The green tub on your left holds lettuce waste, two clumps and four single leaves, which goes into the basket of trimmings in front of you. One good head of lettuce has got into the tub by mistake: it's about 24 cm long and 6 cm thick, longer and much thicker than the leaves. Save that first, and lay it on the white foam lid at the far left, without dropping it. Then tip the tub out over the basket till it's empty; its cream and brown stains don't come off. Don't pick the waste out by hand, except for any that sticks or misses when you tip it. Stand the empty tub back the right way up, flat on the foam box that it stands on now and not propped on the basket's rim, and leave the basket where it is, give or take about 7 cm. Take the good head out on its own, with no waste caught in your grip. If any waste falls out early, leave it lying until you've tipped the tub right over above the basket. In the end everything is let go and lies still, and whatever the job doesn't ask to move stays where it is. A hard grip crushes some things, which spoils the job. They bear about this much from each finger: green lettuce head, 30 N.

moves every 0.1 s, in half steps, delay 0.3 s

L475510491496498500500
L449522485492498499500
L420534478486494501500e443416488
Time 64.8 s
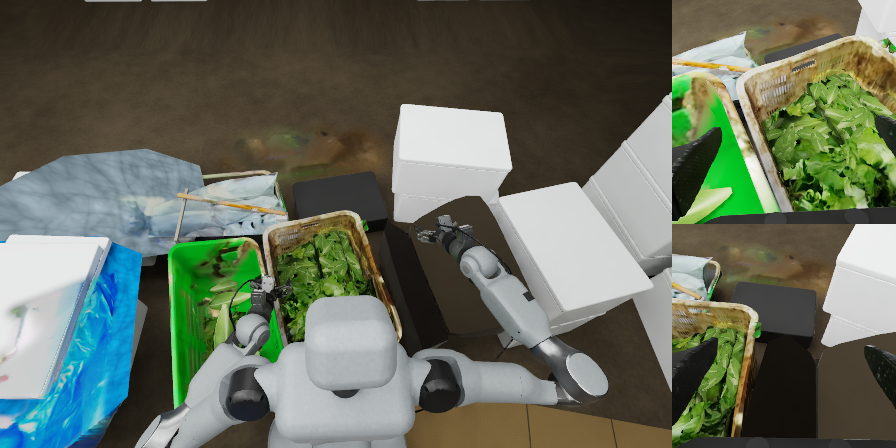C558 R584780430475556579595498531101e649738290 L449818394507557582600501491100e394781254

L404542472484492500500e436400493
L398544471483492504500
L399550469480492502500
L400550471480488502500e470432501
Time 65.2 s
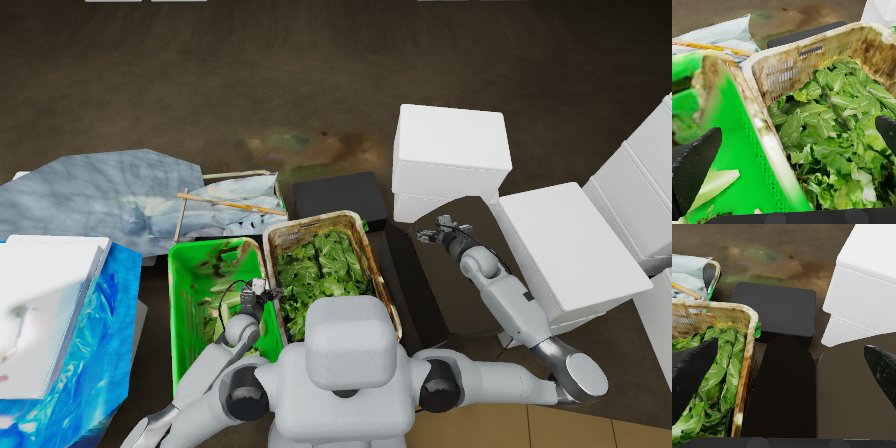C558 R584780430475556579595498531101e649738290 L437823390506563577600499493100e389772252

L396550473477486504500e465432512
L400552471474484503500
L400550471474480503500
L400546473476478501500e477460528
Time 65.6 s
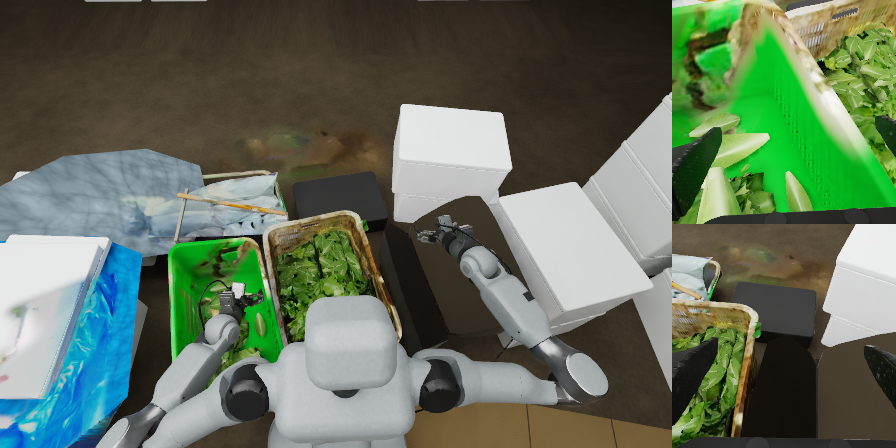C558 R584780430475556579595498531101e649738290 L418833384500574567600499501100e382759251

L400540477476480499500e470446537
L398544475478484502500
L400548473480484500500
L428544478488490499500e481458528
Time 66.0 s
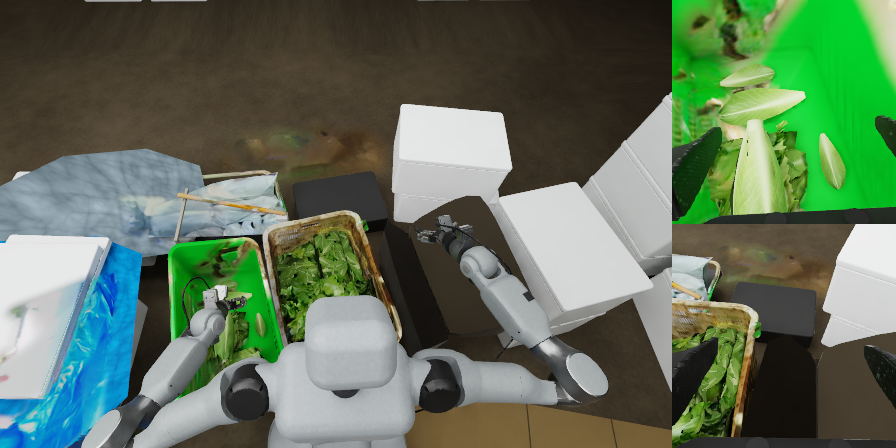C558 R584780430475556579595498531101e649738290 L397843378492586550599500516100e378751256

L447534490494494499500e478448534
L473524489
L487510493
L500502496
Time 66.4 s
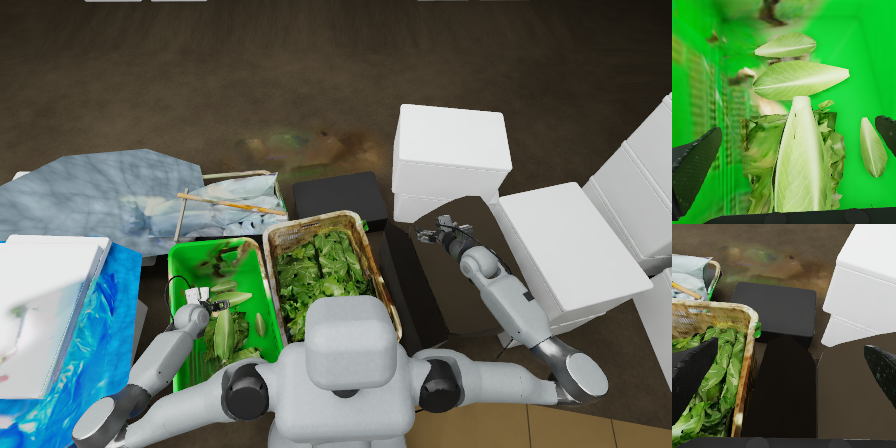C558 R584780430475556579595498531101e649738290 L385851375490590543597500522100e375745260

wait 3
L514516485499504510500
L525530470500506522500
L545548458499510528500
L537538470498508518500e490492539
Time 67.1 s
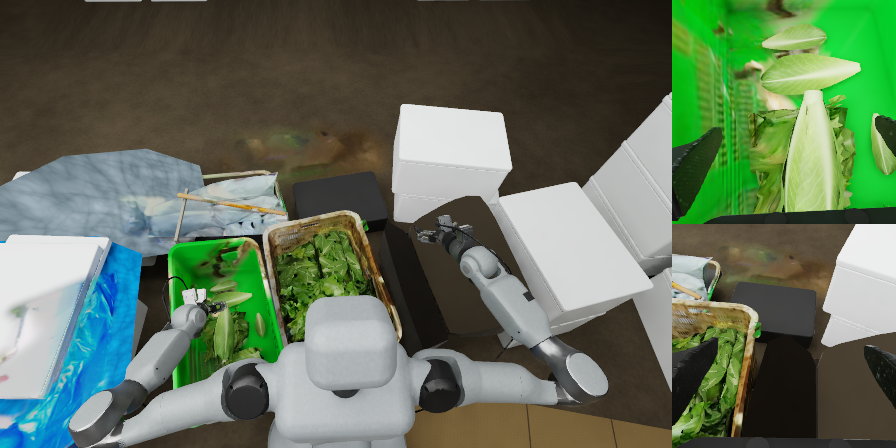C558 R584780430475556579595498531101e649738290 L384852373487590542597504522100e373742264

L540546462498510520500e510550499
L532566461501510528500
L554602445500510522500
L528598463501506514500
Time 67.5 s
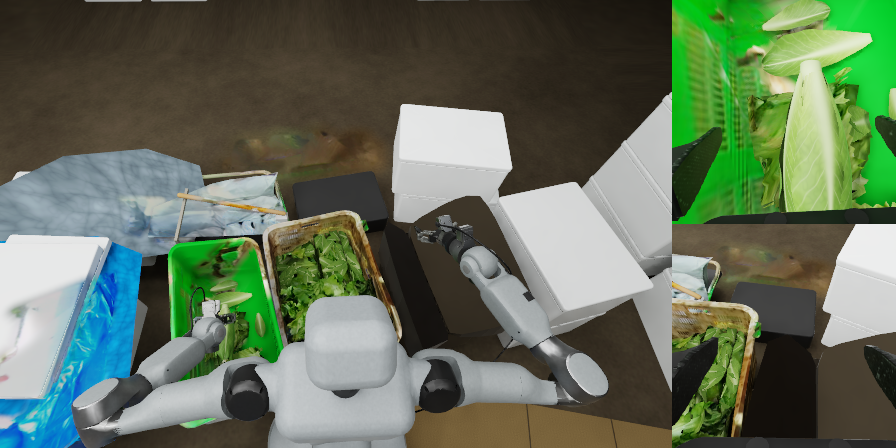C558 R584780430475556579595498531101e649738290 L388859367472585544596523517100e374746267

L507594473499500506500
L491566489
L491550493
L492522501
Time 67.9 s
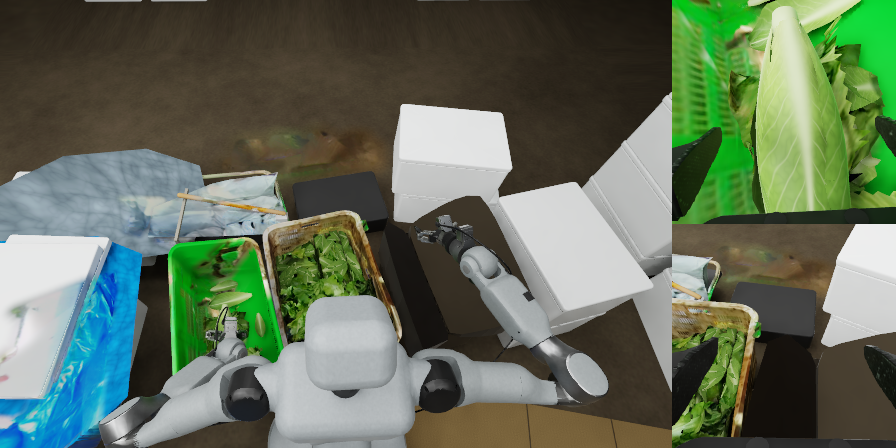C558 R584780430475556579595498531101e649738290 L395880358465582545593534512100e381765261

L496508502
L497498506
L497498506
L498498504
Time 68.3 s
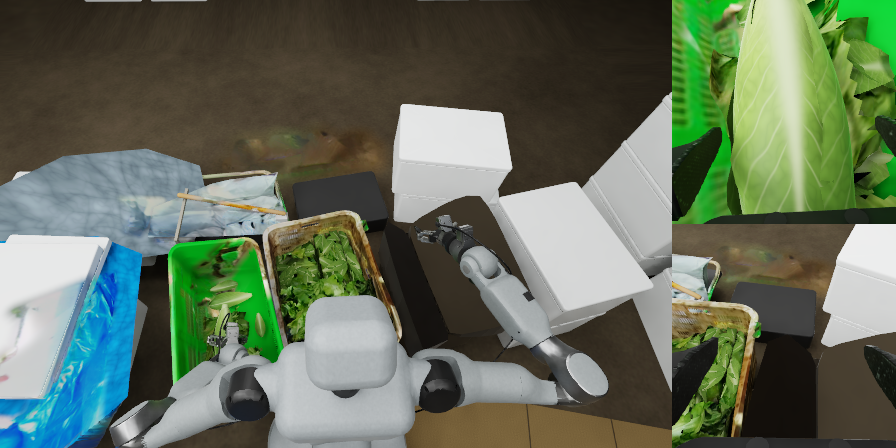C558 R584780430475556579595498531101e649738290 L394885357464582545593534512100e383769260

L498500504
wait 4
L500500500500502500495
L500500500500502500495
L498500500498500502490
L500500498498500500490
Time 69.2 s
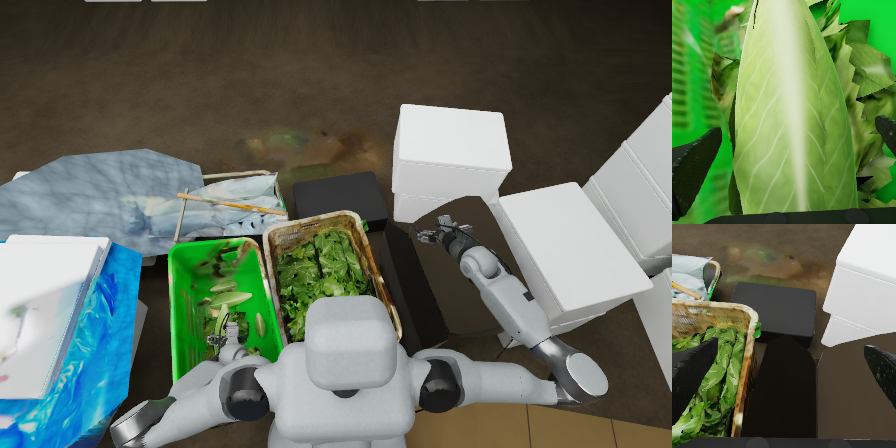C558 R584780430475556579595498531101e649738290 L394885358464582546593534512099e383769260

L502500500500500500490
L500498500500500500490
L500500498500500500490
L500500498500500500490
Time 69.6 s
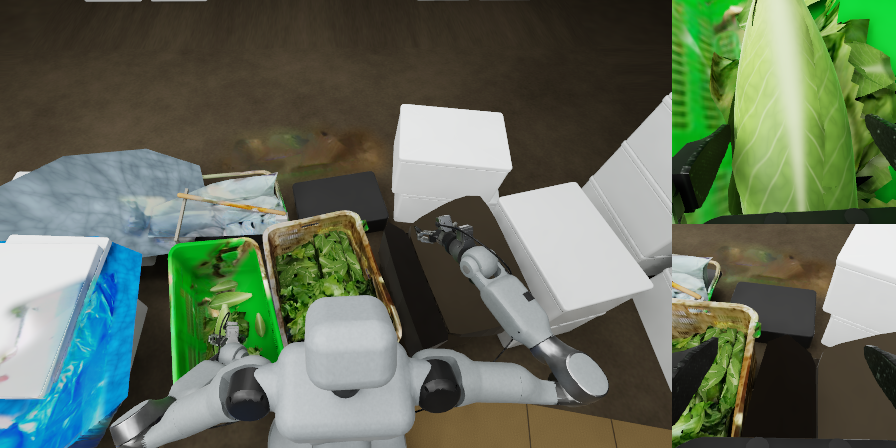C558 R584780430475556579595498531101e649738290 L394885358464582545593534512086e383769260

L502500498500500500490
L502502498500500500490
L504502498500500498490
L506502499500500498490
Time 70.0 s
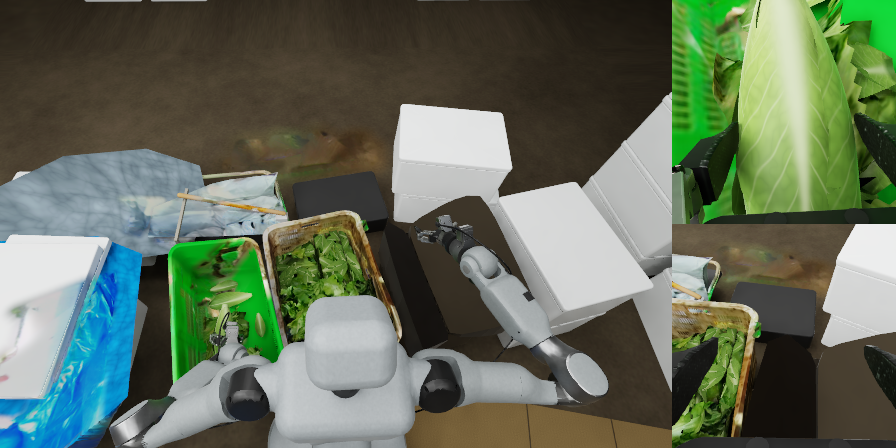C558 R584780430475556579595498531101e649738290 L393884358463581545593535512076e383769260

L506504499498500498490
L506504497498500498490
L506504497498500498490
L506504497498500498495
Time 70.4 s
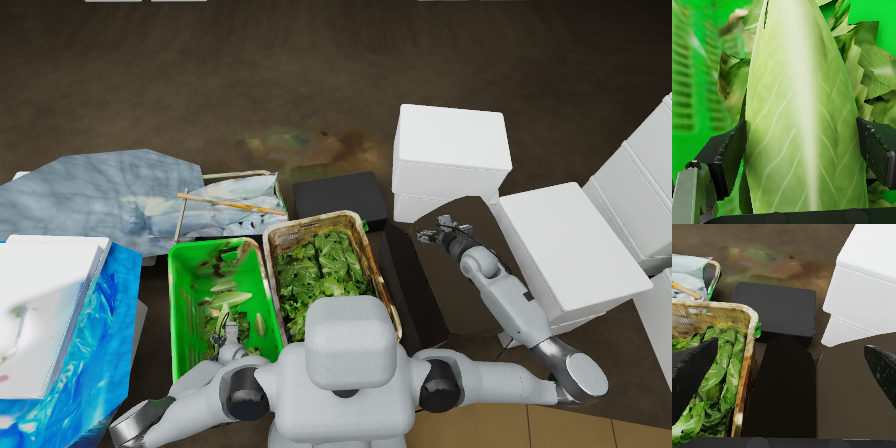C558 R584780430475556579595498531101e649738290 L393884358463581546593535512067e383769260

L506504497498500498495
L506476499502498498495
L504448498506496501505
L491410507508492505500
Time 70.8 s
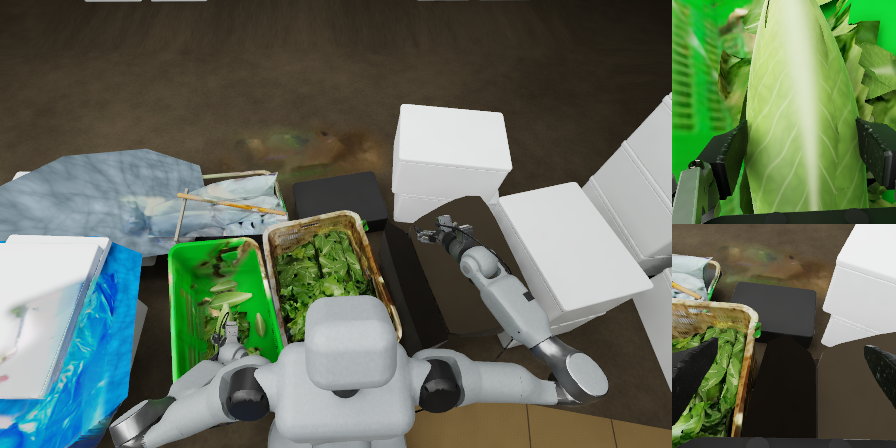C558 R584780430475556579595498531101e649738290 L393884358463581545593535513066e383768260

L482386516508486505500
L471374525507486509500
L465378525503486508500
L447386525499486510500
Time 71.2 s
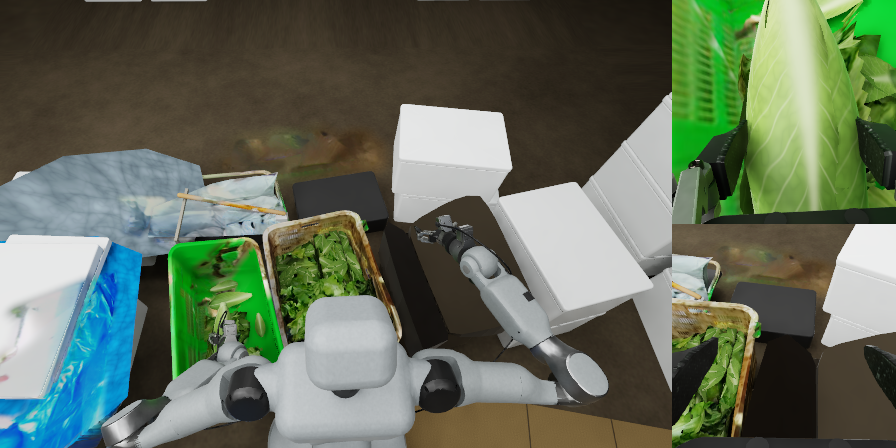C558 R584780430475556579595498531101e649738290 L392870358460580545591535520066e379761261

L433388525499486512500
L417398522499486512500
L410408517497486510500e490440499
L398420510495488510500e511494451
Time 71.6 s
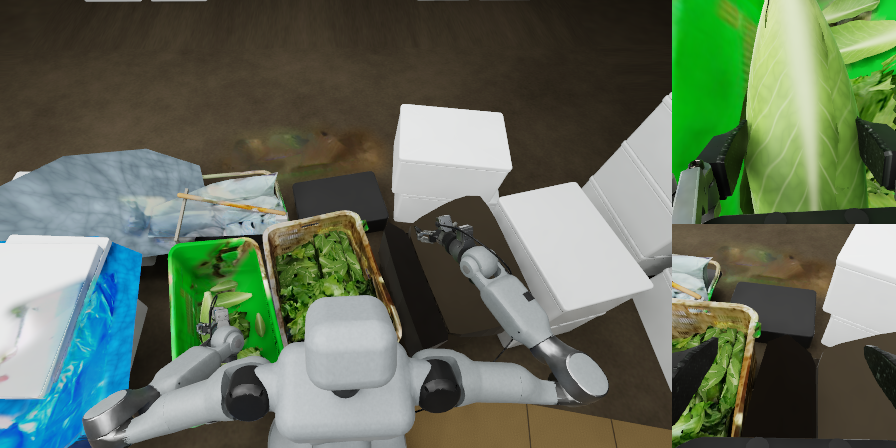C558 R584780430475556579595498531101e649738290 L381846360450578537586541531066e374747263

L387428502495486510500
L380438495497488508500
L378442495497490508500
L375452485497488508500e504472478
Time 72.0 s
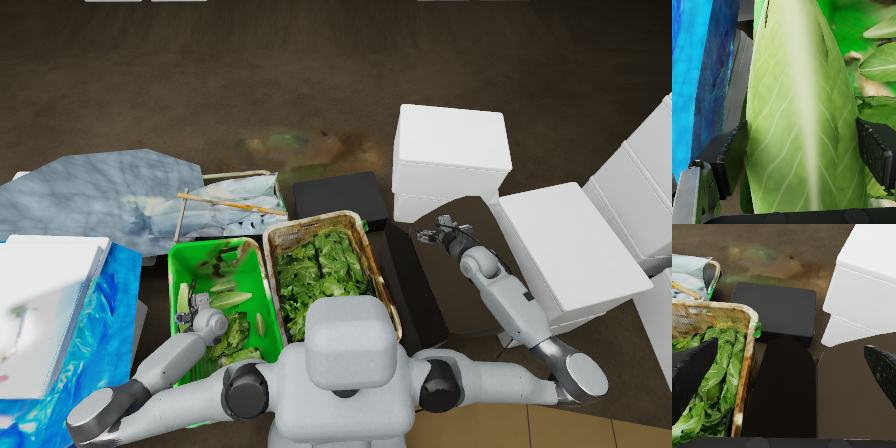C558 R584780430475556579595498531101e649738290 L365833361444578529582546534066e374740261

L375454487497490508500e492436497
L371462481495494508500
L370466476495496508500
L368472470497496508500
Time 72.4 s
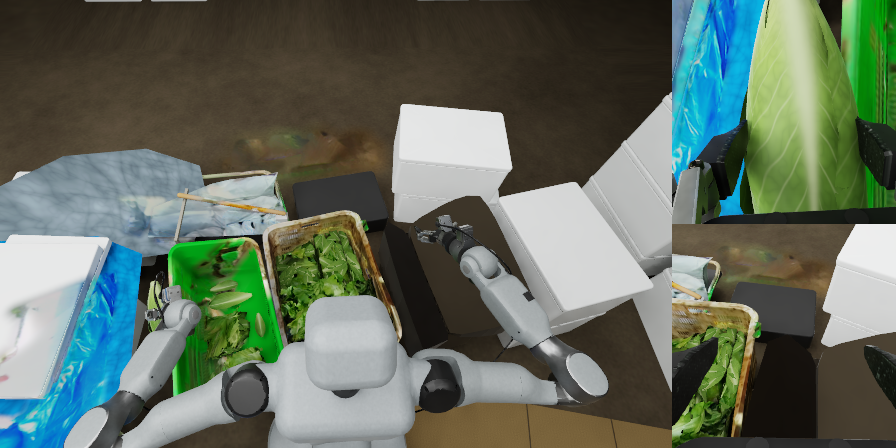C558 R584780430475556579595498531101e649738290 L340824359440577524579549537066e376737254

L369474468497496506500
L369478462497496506500
L367478462497496506500
L369486460
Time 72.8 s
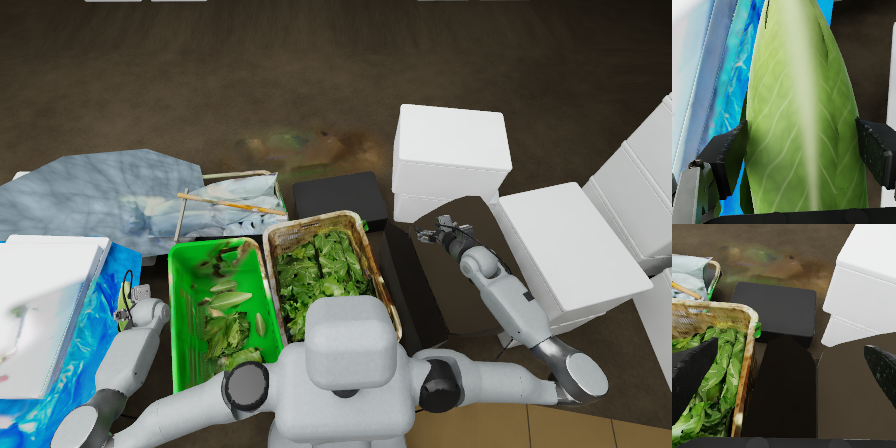C558 R584780430475556579595498531101e649738290 L316820354439576522577552537066e376729253

L367486462499498506500
L369488460499500506500
L374492459
L370494456502500504500
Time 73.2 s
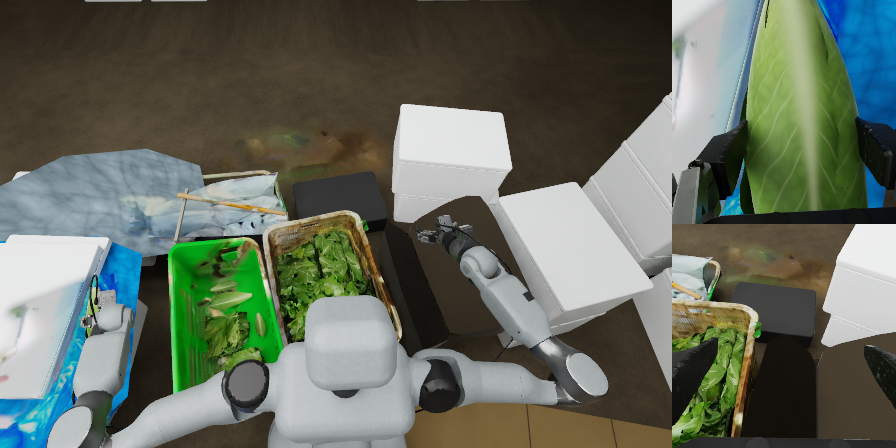C558 R584780430475556579595498531101e649738290 L295819348438575522577553536066e375727254

L370496454e489516531
L371502446500500504500e488520541
L372504452504502504500
L384508456
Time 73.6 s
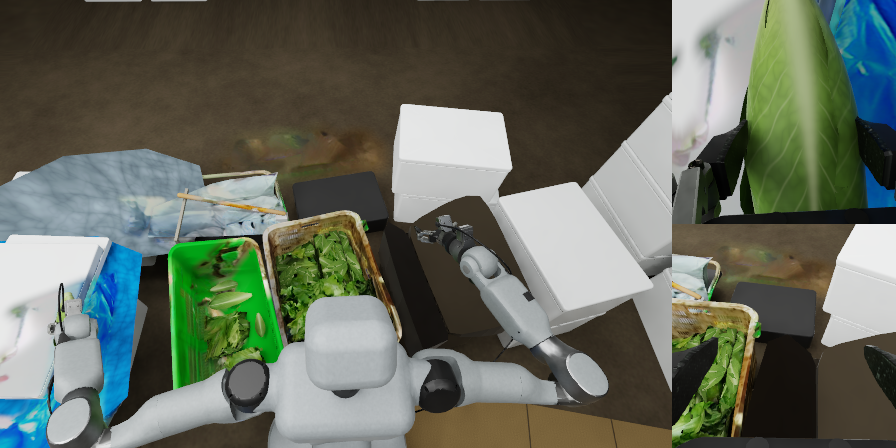C558 R584780430475556579595498531101e649738290 L273820341438575524578553534066e373727260

L395510451500500504500
L422514460
L438512461493500507500
L467508472493500505500
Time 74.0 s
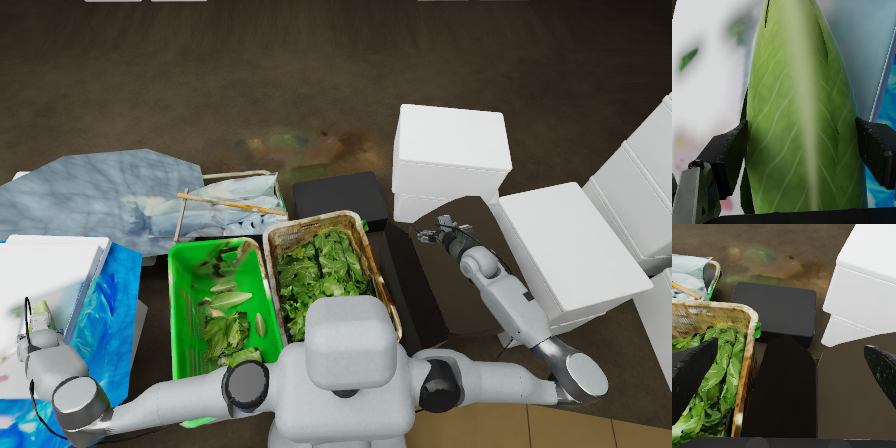C558 R584780430475556579595498531101e649738290 L253823336440575529580550534066e371729272

L482500482493500505500
L491494493
L494494499
L494494501
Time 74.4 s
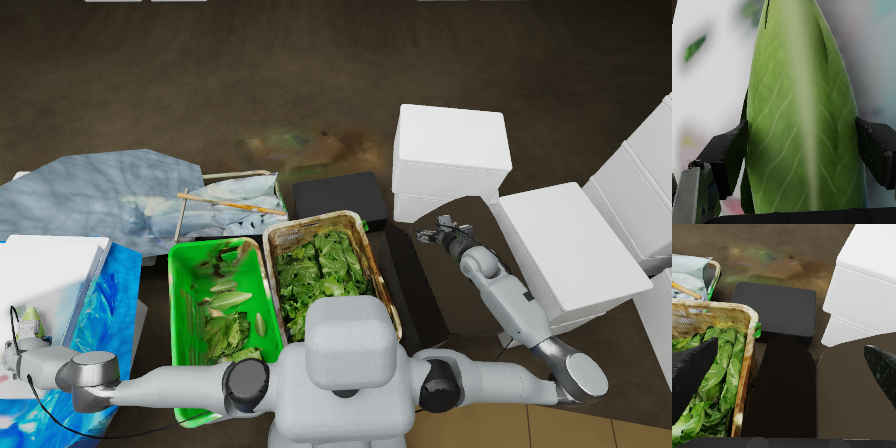C558 R584780430475556579595498531101e649738290 L246825331439574527578553532066e370730284

L494494501
L496494502
L498496500
hold
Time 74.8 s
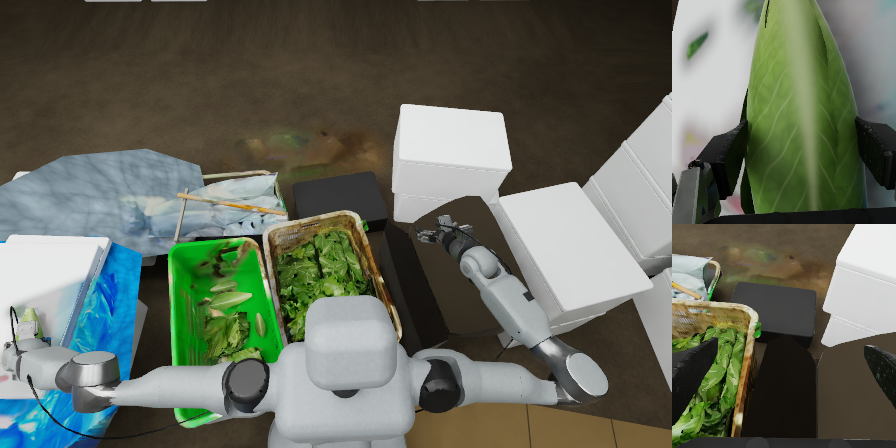C558 R584780430475556579595498531101e649738290 L245825331438574527578553532066e370730284

Le499498508
Le499498508
hold
hold
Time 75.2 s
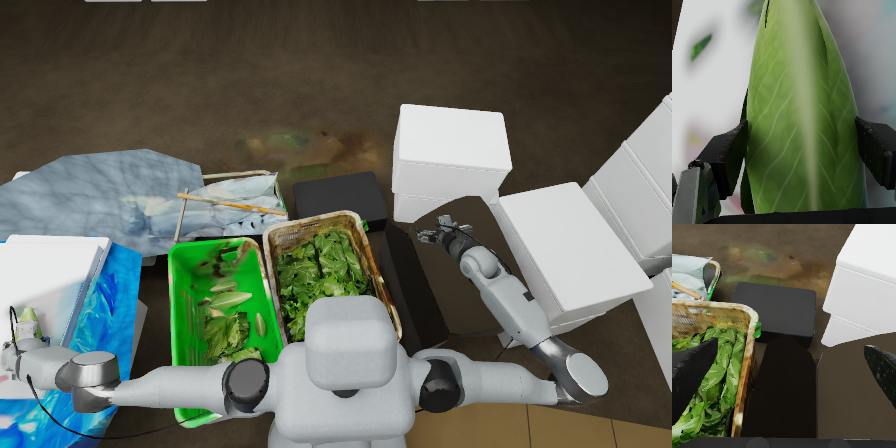C558 R584780430475556579595498531101e649738290 L245825331438573527578554533066e370730284

hold
hold
hold
hold
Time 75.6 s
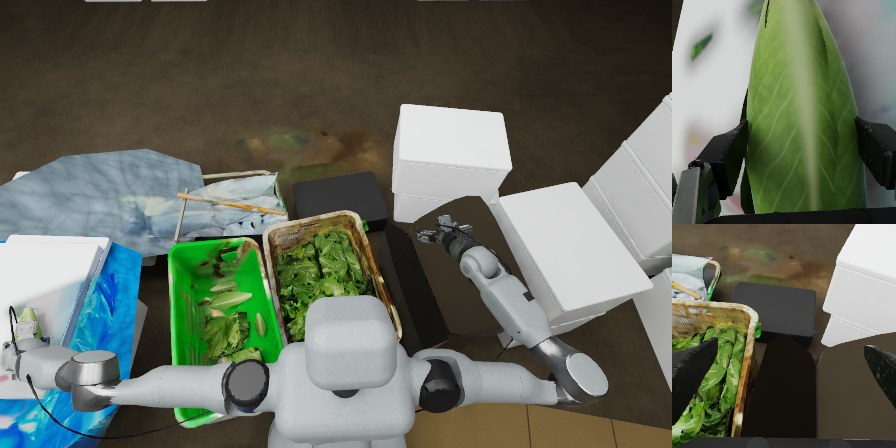C558 R584780430475556579595498531101e649738290 L245825331438573527578554532066e370730285

hold
hold
hold
L500504500
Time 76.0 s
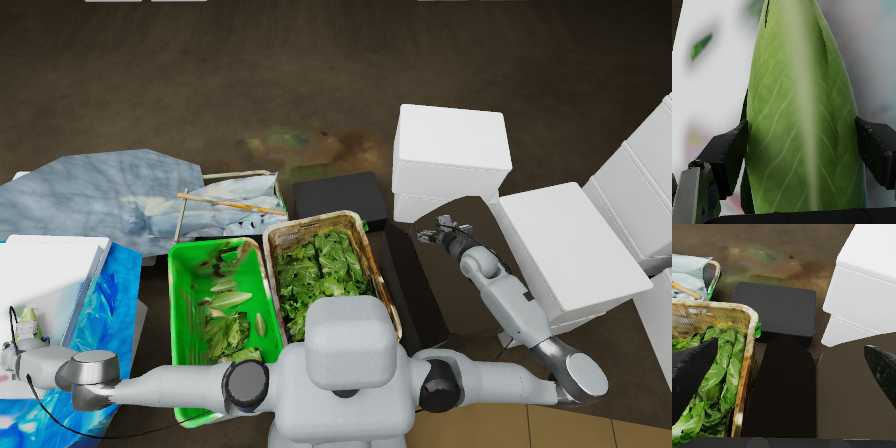C558 R584780430475556579595498531101e649738290 L245825331438573527578554532066e370730285

L500508500
L498510496
L497508492
L497508492
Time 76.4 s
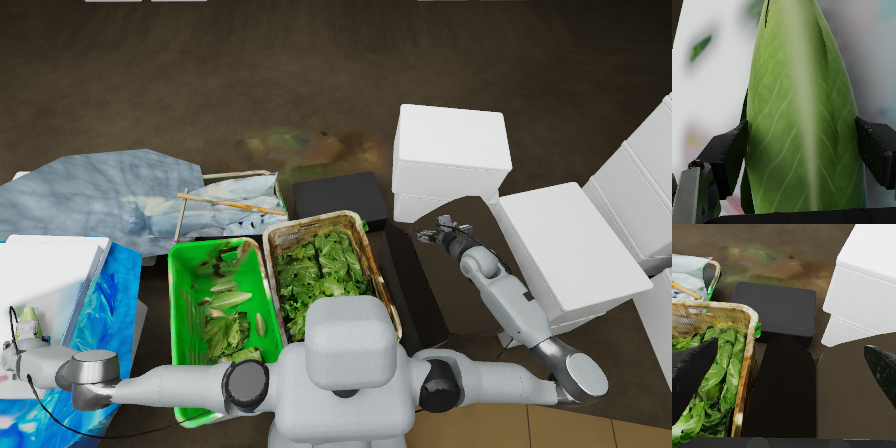C558 R584780430475556579595498531101e649738290 L246825332438573528578553533066e370730286

L497510492e501502524
L499510492e501502526
L499510490
L499510490
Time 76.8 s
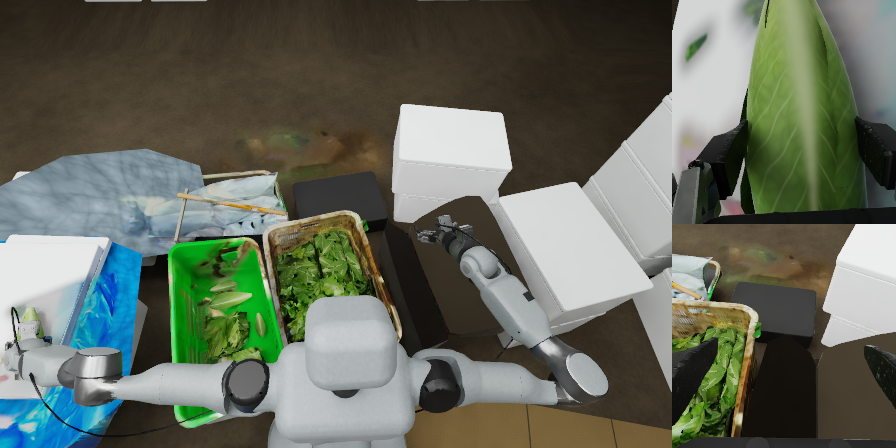C558 R584780430475556579595498531101e649738290 L245827332438573528578553534066e370731289

L499512490
L500500500500500500500
L500500500
hold
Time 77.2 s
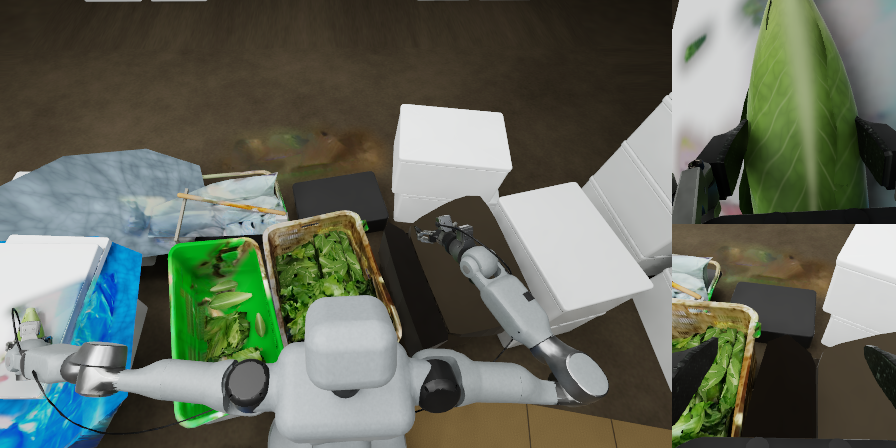C558 R584780430475556579595498531101e649738290 L244828332437572528577554534066e370731292

L498502496
hold
hold
hold
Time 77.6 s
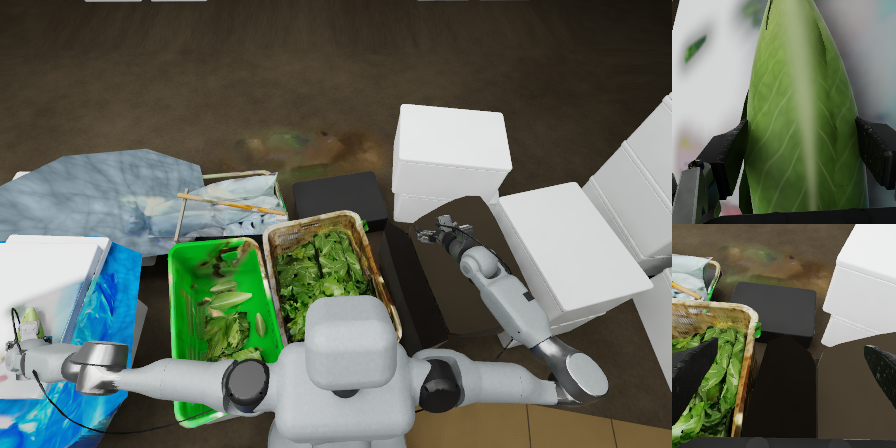C558 R584780430475556579595498531101e649738290 L244828333437572529577554534066e370731292

hold
R476518481507500509484 L500500496500500500526
R450534463514498518484 L500500496500500500526
R420560437513496526488 L502498498500500500520
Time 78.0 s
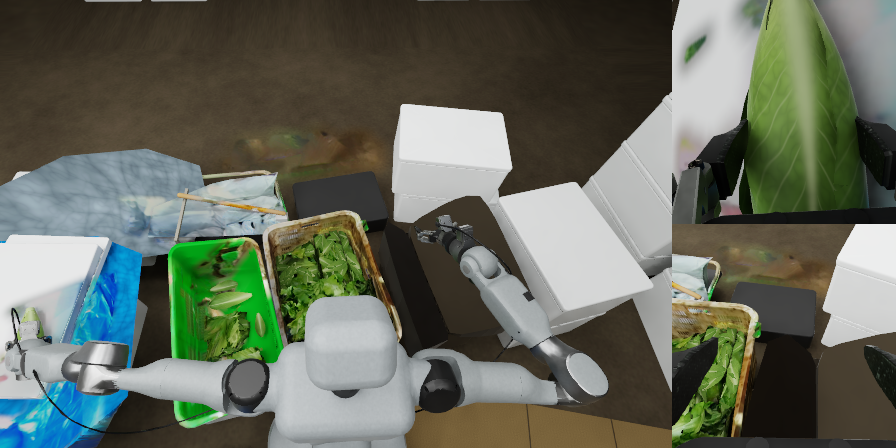C558 R584780430475556579595498531101e648741288 L244828333437572529577554534066e370731292

R405562432511496527500 L502498502500500500505
R397566429501496524500e494512479 L509476491504502496500
R436542457497498514500e502490500 L525476491507506495500
R434540459495496512500 L540482500515506490500
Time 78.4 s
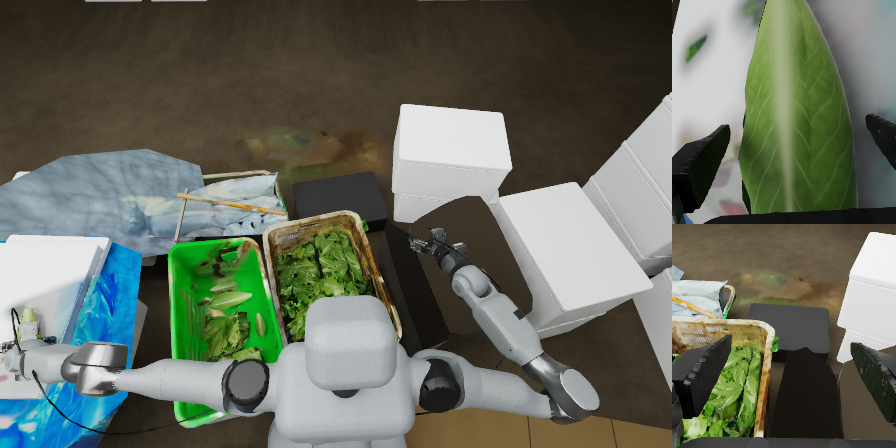C558 R572788422467542585594509532085e646749282 L244827332437572529577554533091e370731288

R458524476497500508500 L540474518517508492500
R430536460487496509500 L564458525522510484500
R410536458483494510500 L596458520523512472500
R385544448473488509500 L610486524517510468500
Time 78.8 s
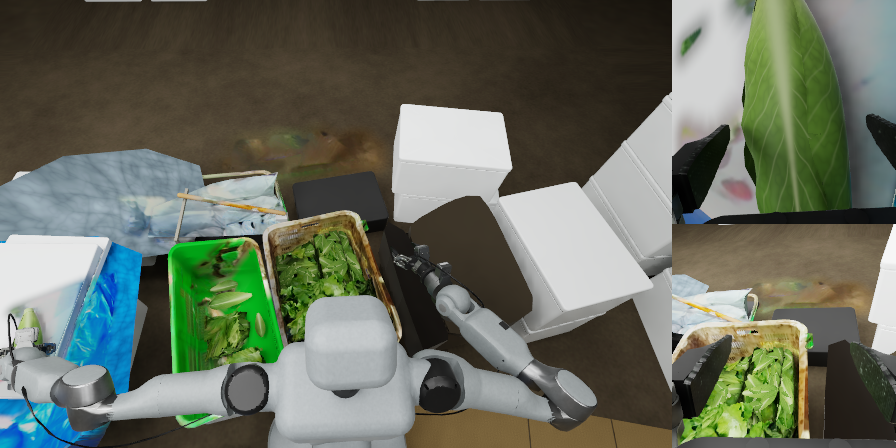C558 R559796413462541583593518533085e646752282 L250824327442575532581551528091e371731271

R382540452469488507500 L612514528508506467500
R380528459469488505500 L615536530501504468500
R380528459465486504500 L612540526499502472500e511510473
R379526461466486502500e438586596 L614544522495500473500e511510475
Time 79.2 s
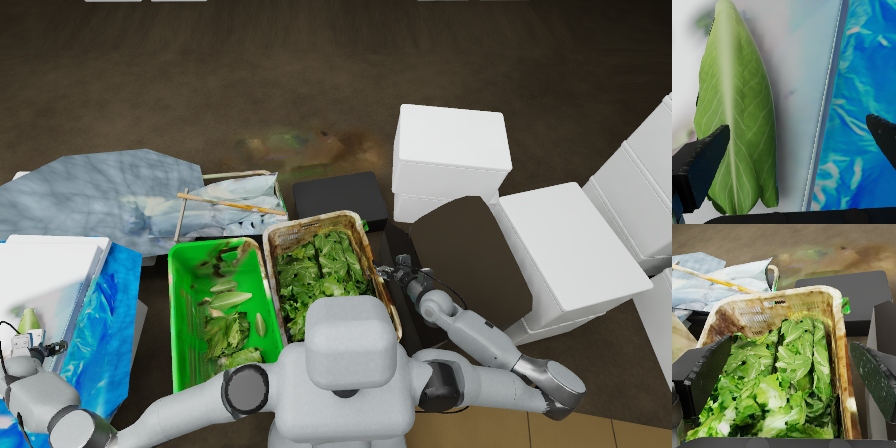C558 R540806404457554572590529532085e642762290 L271822330462582543592528528091e376735254

R385528464468486501500e436564610 L614540528495500473500
R385532462470484497500 L617534530497502476500
R388536460472486497500 L617534520494502477500
R386538458474488497500e424532597 L619530514494500479500
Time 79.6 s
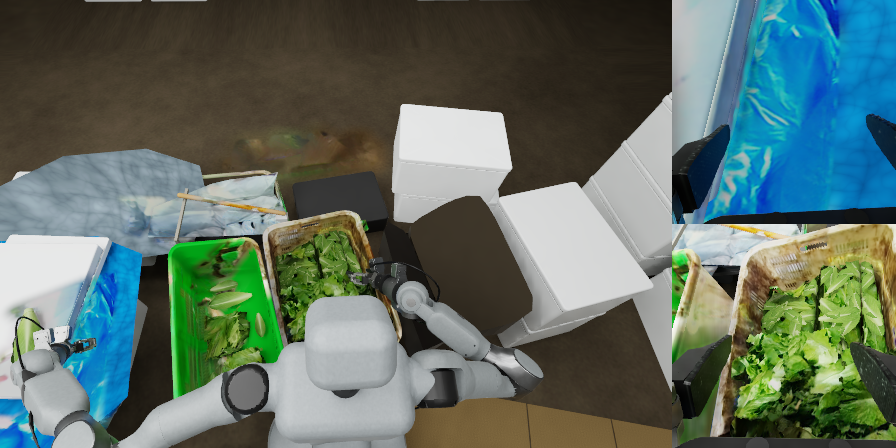C558 R514815393450572549586539531085e627783308 L296832335481590540596508528091e378736249

R388540456474488497500e430516595 L621524517494502481500e508480481
R392542457478488496500 L623516515496502483500e508474479
R392544457480490498500 L624514507493504485500
R390544452482494498500e422514558 L626508503495504485500
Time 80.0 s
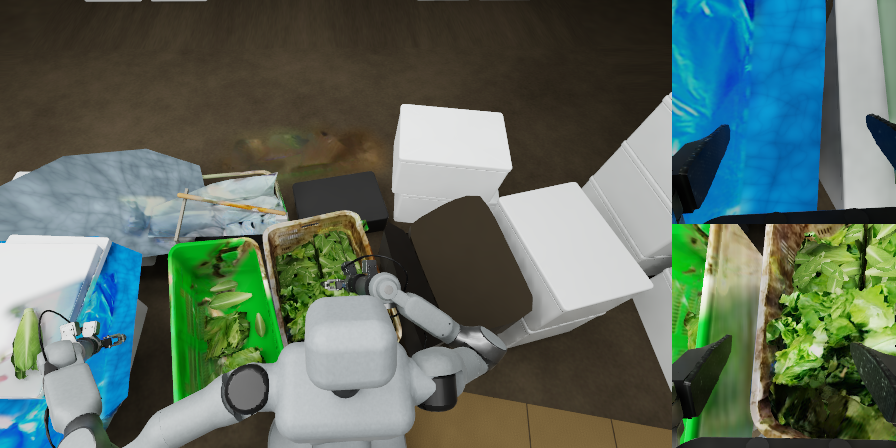C558 R494822385448579531585544530085e613792323 L316837338492592537596496529091e379735245

R392544453486496499500e424504558 L625504501495504487500
R394544453490494497500 L623502497497504490500
R394544455492496497500 L621502495497504490500
R415532467e432502533 L591510495499502494500
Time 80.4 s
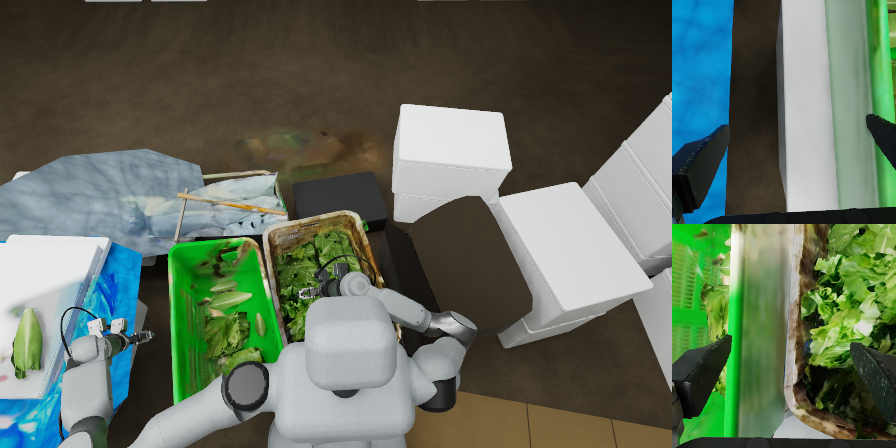C558 R472830375447583519584547529085e596796335 L340838339502594535595487529091e381729242

R438524475e456488536 L563518496
R473512493 L532514497
R488504495 L514504501e498494504
L502498504e497494506
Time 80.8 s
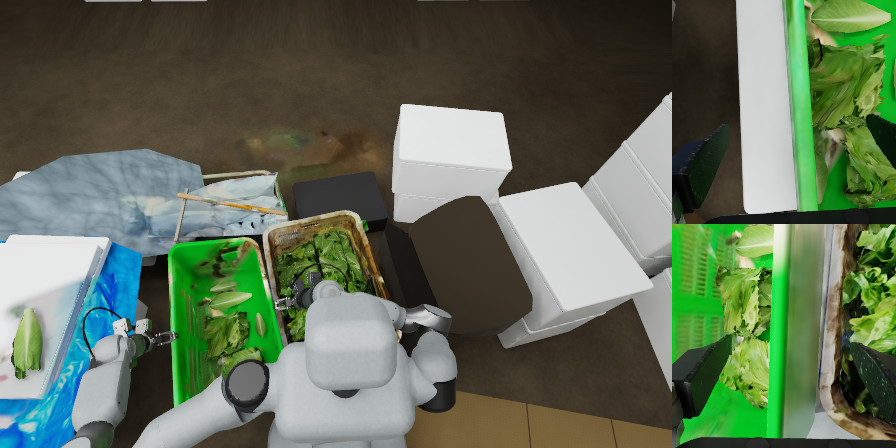C558 R454836368448584515584547528085e583797341 L358841338506594533595484528091e383725239

hold
hold
hold
hold
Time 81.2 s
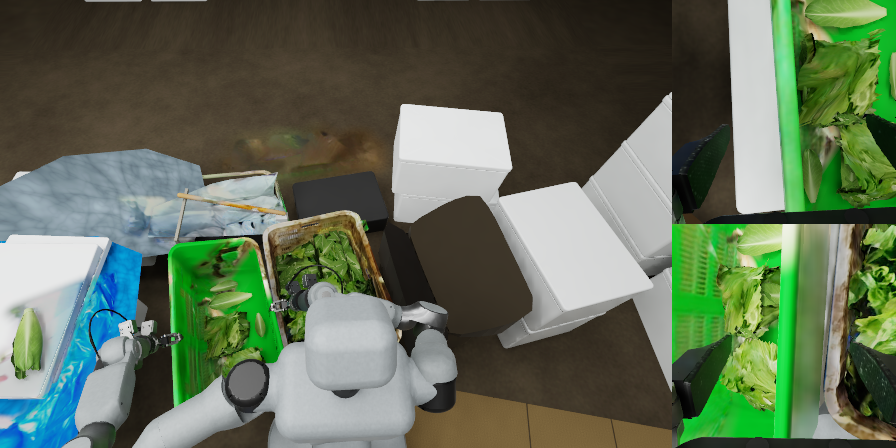C558 R453836368448584515584547529085e581797343 L359841338507594533595483528091e383724239

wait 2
R475540505500502500495 L498544516500502498483
R449580511500502500495 L497586532500502498483
R447600505496500498466 L499598528496502498460
R455592507496502498468 L494588519496500500462
R465572508498502498478e467500507 L494570515498500500472
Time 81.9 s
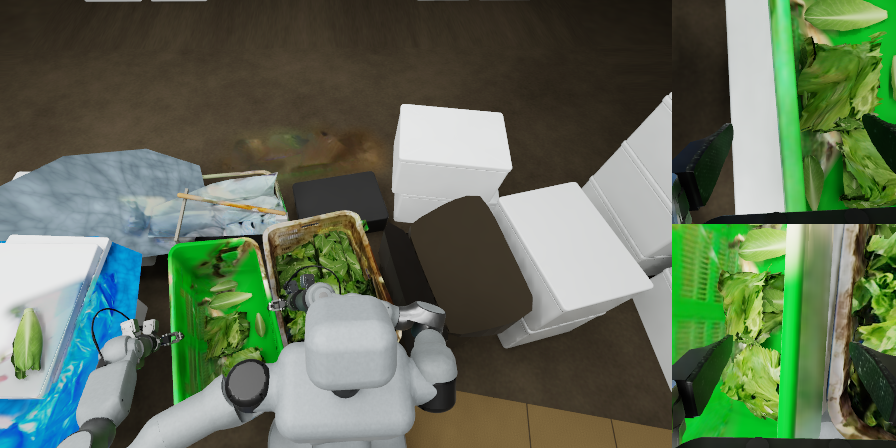C558 R447843369447583517583547529081e577798342 L359849343508593535595482526078e380725245

R474558503498500498494e475494511 L497558510498500500489
R489532505 L498532504e494512523
R498512504 L498512496e500510502
L496500498
